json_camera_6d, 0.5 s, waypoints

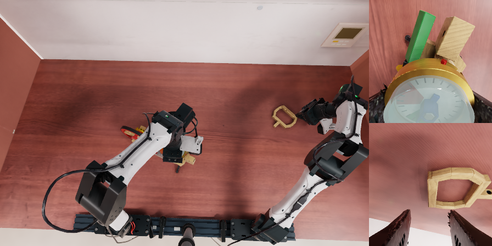R 504 -45 954, -27 0 96, -75 62 -22, 41. L -31 103 839, 7 41 91, -10 91 -40, 79. Camera 934, -1 -38 -93
{"right": {"position": [0.504, -0.045, 0.954], "rotation": [0.598, 0.784, 0.168, -0.754, 0.621, -0.216], "gripper": 0.041}, "left": {"position": [-0.031, 0.103, 0.839], "rotation": [0.992, 0.059, -0.107, -0.098, 0.911, -0.401], "gripper": 0.079}}

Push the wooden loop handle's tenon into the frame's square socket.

{"right": {"position": [0.502, -0.038, 0.963], "rotation": [0.595, 0.793, 0.129, -0.761, 0.608, -0.227], "gripper": 0.041}, "left": {"position": [-0.031, 0.103, 0.839], "rotation": [0.993, 0.057, -0.106, -0.095, 0.910, -0.403], "gripper": 0.037}}
